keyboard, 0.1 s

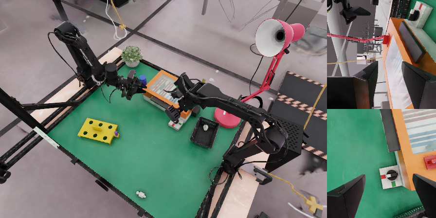R 66 733 494, -35 87 35, 72 2 69, 62. L -100 763 634, 96 18 -22, -20 98 -6, 30. Camera 914, 0 83 55, 100 0 0

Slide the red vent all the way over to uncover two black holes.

R> d2 f2 w4 e4 x9 L> a2 r6 w8 k3 j1 z7
